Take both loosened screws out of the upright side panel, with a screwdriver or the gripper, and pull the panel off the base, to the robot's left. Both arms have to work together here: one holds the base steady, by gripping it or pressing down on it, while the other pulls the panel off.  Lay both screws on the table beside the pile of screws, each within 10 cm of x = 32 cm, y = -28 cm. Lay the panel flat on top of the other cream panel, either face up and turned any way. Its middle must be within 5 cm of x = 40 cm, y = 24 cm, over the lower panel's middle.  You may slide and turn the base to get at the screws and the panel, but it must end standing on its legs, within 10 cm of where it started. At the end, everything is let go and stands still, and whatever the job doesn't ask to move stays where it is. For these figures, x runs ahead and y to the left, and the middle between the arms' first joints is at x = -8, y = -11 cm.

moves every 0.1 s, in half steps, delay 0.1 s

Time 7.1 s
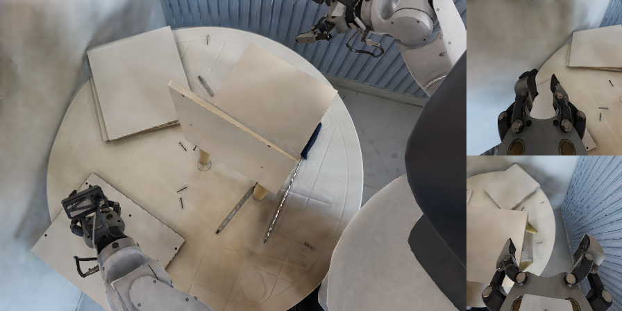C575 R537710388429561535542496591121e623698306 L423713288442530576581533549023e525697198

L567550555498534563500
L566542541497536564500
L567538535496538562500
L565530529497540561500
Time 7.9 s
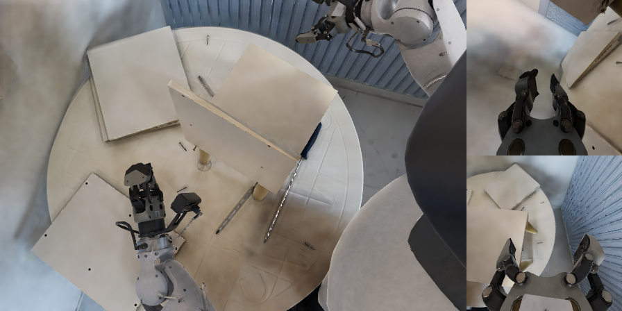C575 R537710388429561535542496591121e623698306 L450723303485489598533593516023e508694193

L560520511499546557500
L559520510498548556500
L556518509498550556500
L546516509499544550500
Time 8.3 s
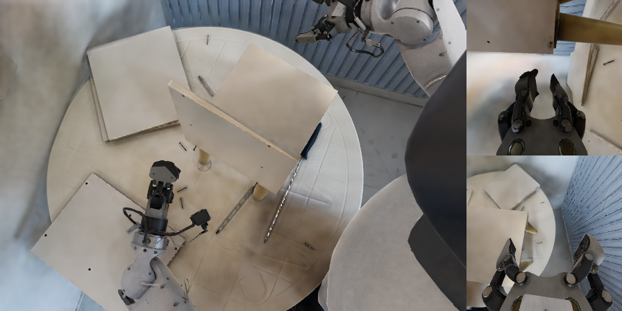C575 R537710388429561535542496591121e623698306 L463727305525490596495599511023e497691200

L537514508499540543500
L528510505499528530500
L516506506501518519500
L510506500499508508500
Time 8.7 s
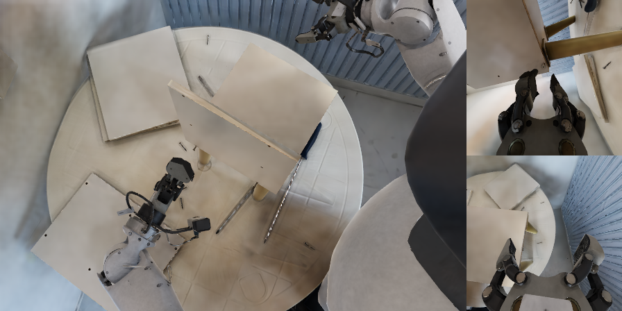C575 R537710388429561535542496591121e623698306 L470729307549501587471595516023e489686208

hold
hold
hold
hold
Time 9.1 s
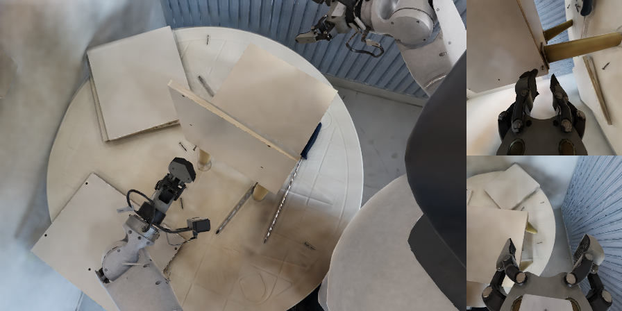C575 R537710388429561535542496591121e623698306 L471729307551502586470594515023e488686209

hold
L507498510
L512498521
L521494532
L524492537502502499500
L522490534
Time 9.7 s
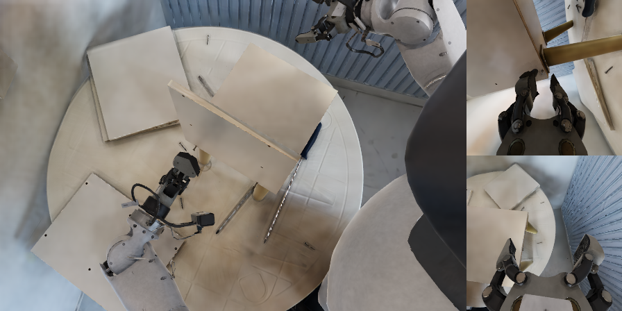C575 R537710388429561535542496591121e623698306 L473729310551503586470594515023e489686210

L515494528
L508498514e492494506
L502496506e490494503
hold
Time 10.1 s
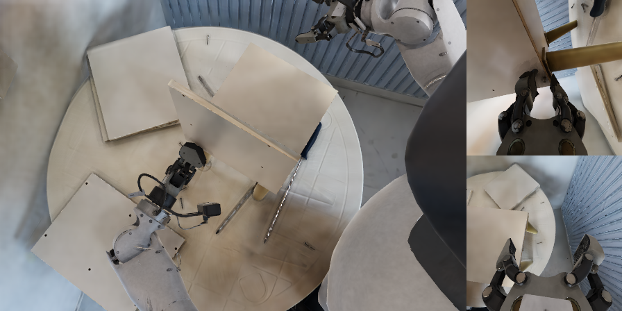C575 R537710388429561535542496591121e623698306 L477728315551502586470594516023e489686213

L500496503
L500496503
L497496502
L498498501
hold
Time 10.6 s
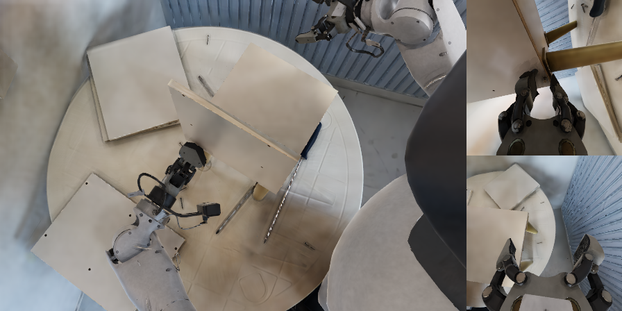C575 R537710388429561535542496591121e623698306 L476728315552502586470594516023e489686213

hold
hold
R486508491496498501460 L498502501500502500477
R472514481491498504460 L498502501500502500477
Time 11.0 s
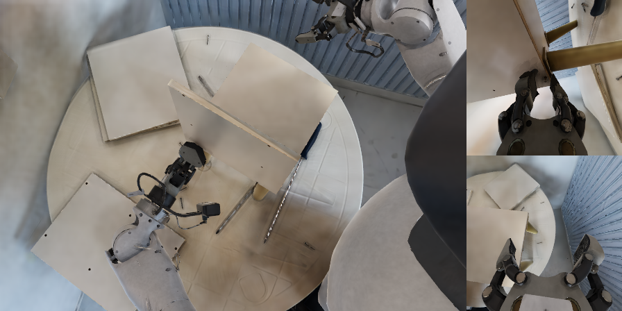C575 R536710387429561535541496591115e623699306 L476728315552502585470594516017e488686213

R443528462481494508460 L497500502500500500489
R421538448474492511460 L500498503500500500493
R411538421464490516460 L500498503491500484493
R412532401458488520465 L498498501481500470493
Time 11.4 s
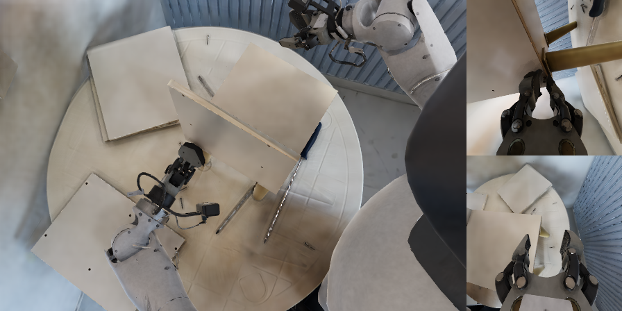C575 R525716379424561523537512592055e617700304 L476728315552502585472595515008e488685214

R439516381453488524480 L498498501471500452493
R464504368450488526492 L498498501464500440493
R495496366449490525500e528500436 L500500500459500433493
R513494367448490523500e545494433 L500500500457500430493
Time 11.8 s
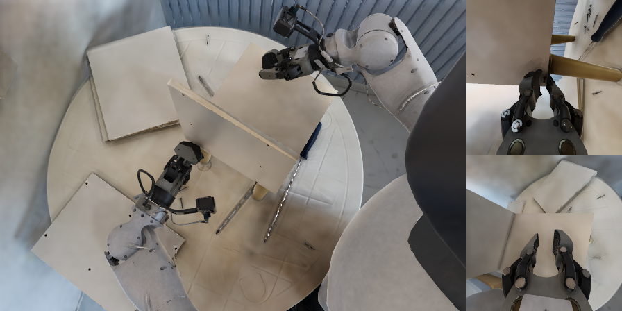C575 R513718357414551500526543586028e613701297 L476728316553503585504600495008e488685214

R530492367448490520500 L497502500456500428493e489492505
R537490367447492519500 L498502497456502428493e487490507
R549486373447494516500 L496504495457502430493
R556486376445494512500e578462434 L495504494457500430493
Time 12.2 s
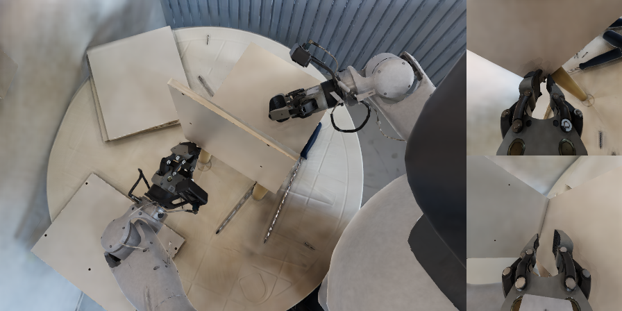C575 R517715330408531477510576565028e621699282 L476728316554502584553576464008e487684215

R565488382444494508500e591452445 L497504492459500433493
R576496379448490503500 L498506494460500438493
R577496391452492498500 L496506495464500442493
R575492402453496497500e581430459 L496506495467498447493
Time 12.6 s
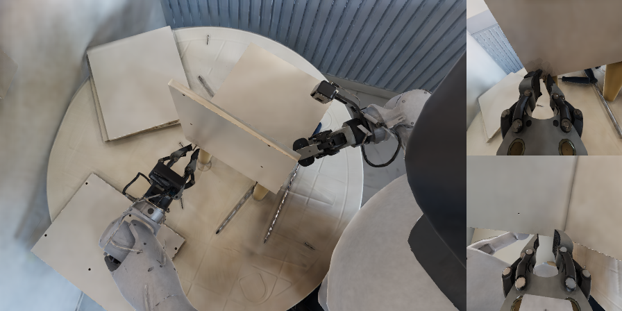C575 R530711306407512464500595531028e636690269 L475729315555500583580527447008e487684215

R556492430466498497500e574442486 L498506497469498451493
R543502447479494495500 L498508497471498457493e453468492
R521500475490496497500 L497508492475502466493
R507500493 L499508491475504469493e435442509
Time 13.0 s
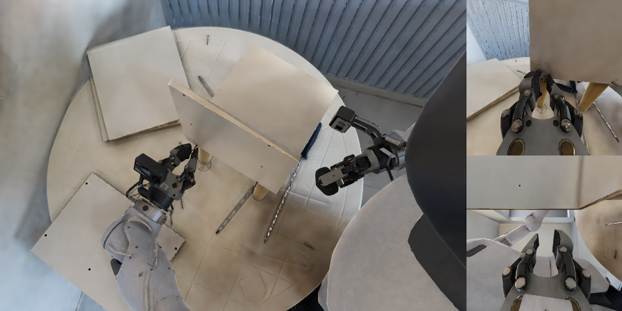C575 R541709291408504460501600506028e648680263 L475729315554498584583486446008e485683215

R502498499e522494524 L489510481480502480493e450454506
Re527492527 L479510471489502491493e467468499
R503502493 L478508466
L475502471
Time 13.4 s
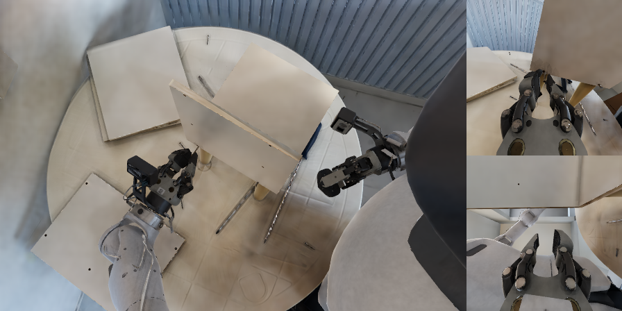C575 R542709290409504459502600505028e652678266 L475730311555498583579468447008e476675215

L478498484
L486498495
L492494503
L492494503
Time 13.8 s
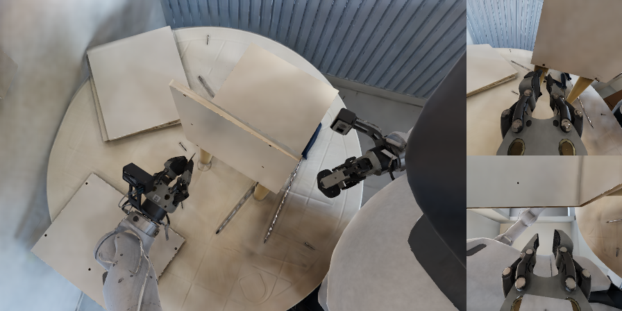C575 R542709290409504459502600505028e652678266 L472731308555499583579468447008e475674214

L492496503
L492496503
L492498503
L494498502
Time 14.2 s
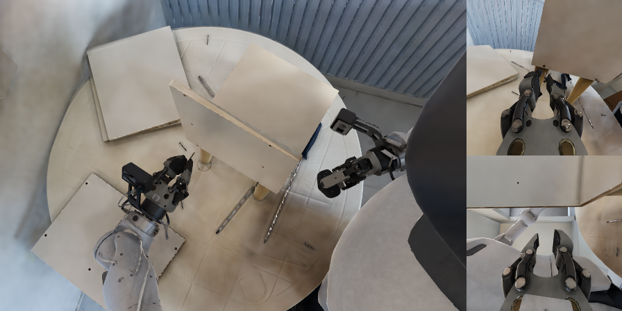C575 R542709289409504459502600505028e652678266 L472730308555499583579468447008e475674214

hold
hold
hold
L512498489505498506493
L526496479511498512493
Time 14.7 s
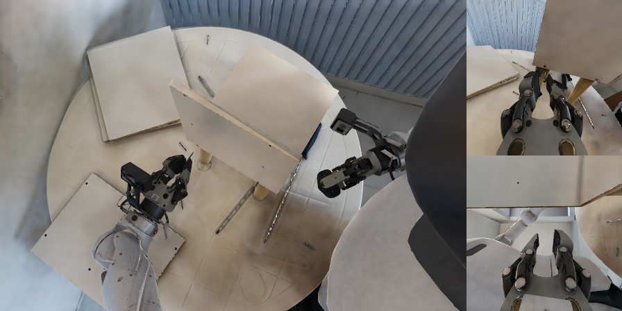C575 R542709289409504459502600505028e652678266 L472730308555499584579469447008e475674214

L559484452517502513493
L582474436518504514493
Re511496512 L601466428514506512493
Re512496513 L612458429513506511493
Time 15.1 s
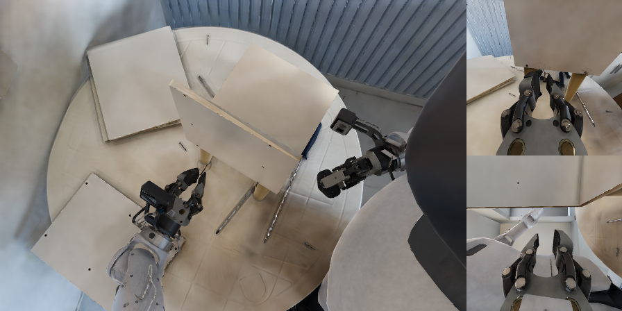C575 R542709290409504460502600505028e652678266 L482727299554497584583486446008e472671197

L616450432509504509493
L614450433506502508493
L614446435503500508493
L615444434502500506493
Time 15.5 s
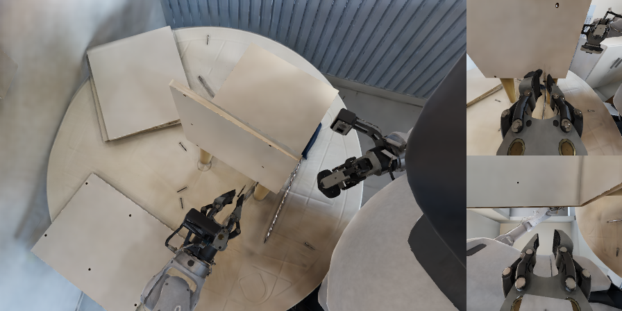C575 R542709289409504459502600505028e653678268 L503718286555498583583498445008e471664178

R484500494500504500500 L608448455500500503493
R467500489500506500500 L600456475497498502493
R452498481498508501500 L568472503e516508484
R440496479500510503500 L541486520e512524503
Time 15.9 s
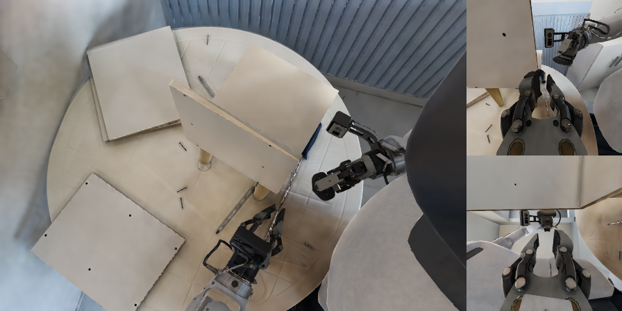C575 R538710288408504462503600505028e651678266 L522710279553501585585501447008e473659168

R446494480500510503500 L517492520
R455496485498508501500 L509494506
R475498493 L506496501
R490498497 L506494501
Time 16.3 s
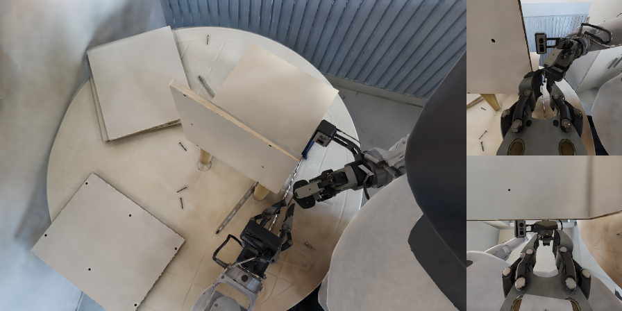C575 R528709284406504467502600505028e646680261 L525709282554501584584501446008e474661168

L504496499
L504496499
L503496500
L503496500
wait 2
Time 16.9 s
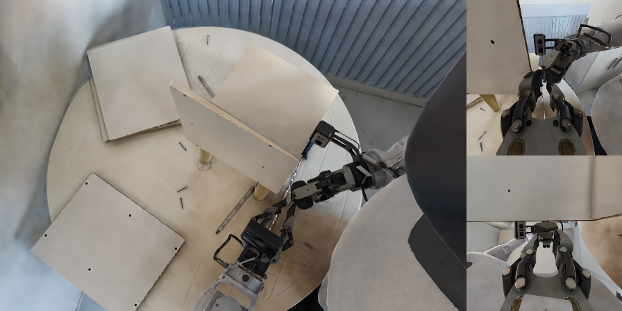C575 R528709284406504467502600505028e646680261 L526709282554500584584500446008e475661168

hold
R498500501500500500472
R500500500500500500472
R500500500500500500484
hold
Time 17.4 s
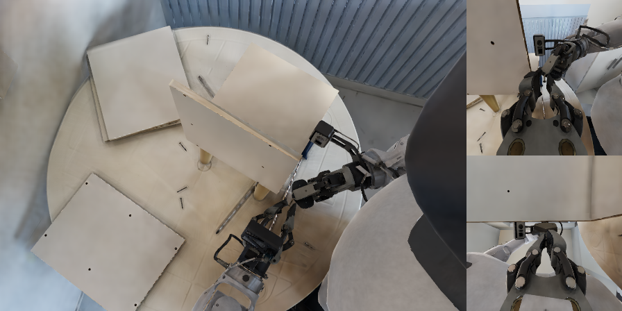C575 R528709284406504467502600505002e646680261 L526708282554500584584500446008e475661168

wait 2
L500502500500500500515
L500500500500500500515
L500500500500500500512
hold
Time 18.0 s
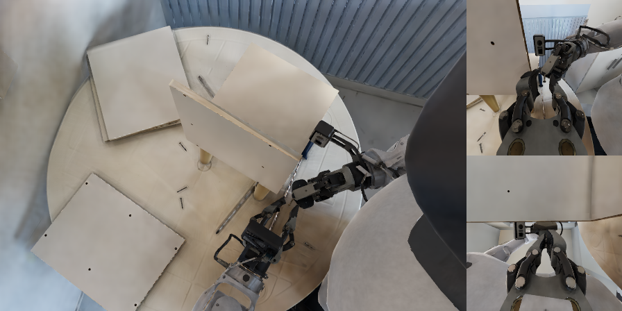C575 R528709284405504468502600505002e646680261 L526708282554500584584500446020e475661168

hold
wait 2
R516500506 L489502485
R531500512 L481502470
R529508548506494498498 L471516477510498520500
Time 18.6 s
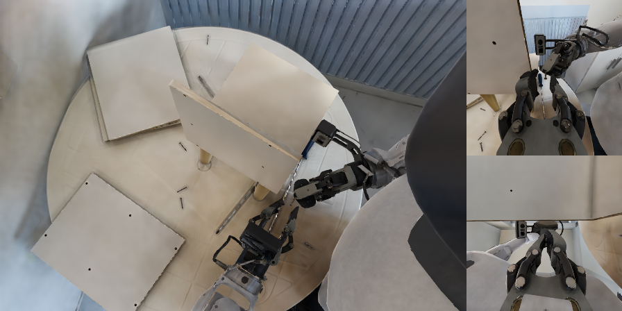C575 R529709285405503468501600504002e646681262 L525708280554500584584500446021e475661167

R521512581509486499498 L466530490519498540500
R502512612513484498498 L461544508528496556500
R486512628515482494498 L460546524536496568500
R479506636514484492498 L464546528537498569500
